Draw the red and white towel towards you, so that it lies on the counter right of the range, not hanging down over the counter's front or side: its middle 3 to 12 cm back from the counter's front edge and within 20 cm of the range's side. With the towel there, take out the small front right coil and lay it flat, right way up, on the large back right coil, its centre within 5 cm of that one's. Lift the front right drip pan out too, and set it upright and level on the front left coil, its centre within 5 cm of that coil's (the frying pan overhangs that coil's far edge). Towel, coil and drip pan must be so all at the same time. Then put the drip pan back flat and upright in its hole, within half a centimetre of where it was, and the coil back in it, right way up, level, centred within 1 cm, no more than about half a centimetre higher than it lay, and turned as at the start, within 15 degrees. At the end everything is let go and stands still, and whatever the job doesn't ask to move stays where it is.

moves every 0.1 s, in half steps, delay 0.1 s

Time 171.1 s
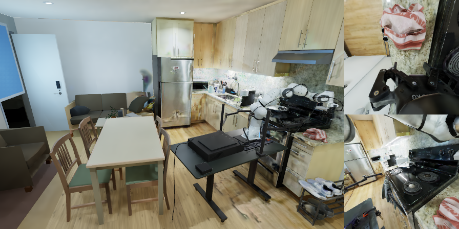C519 R938688710510599493486508599088e813608728

R560562491509500502500
R550574493509498502500
R542584493506498500500
R530570496
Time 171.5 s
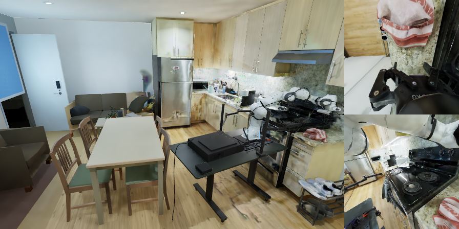C519 R944700709509600495487506599088e819618727

R525570500
R521566503505498497500
R519562501505498495500
R517544502505498495500
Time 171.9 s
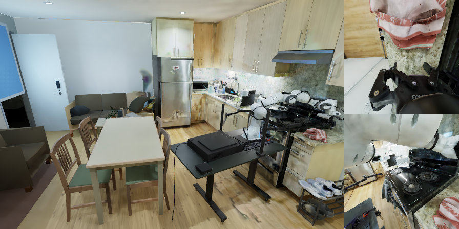C519 R945711709507600495487506599088e822624726

R515536500505498495500
R511530501505498497500
R509528502505498497500
R509528502505498497500
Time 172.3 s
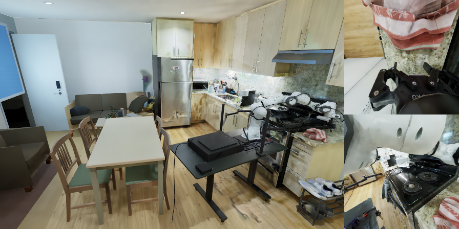C519 R945717708507600495487506599088e823627726

R509524504505498497500
R509522504505498497500
R509518504505498497500
R509518502505498495500
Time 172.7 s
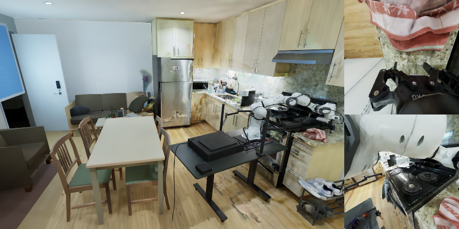C519 R945721709507600495487506599088e824629726

R509518502505498495500
R509512502505498497500
R507506502505498497500
R507502502505498497500
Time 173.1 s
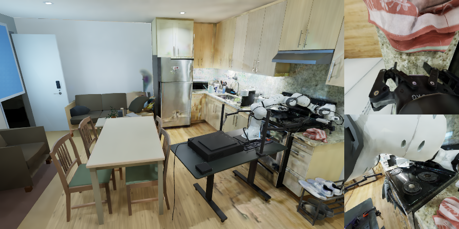C519 R945723708508600495487506599088e824630726

R509498502505498497500
R509498504505498497500
R509498504505498497500
R507498502
R506498500
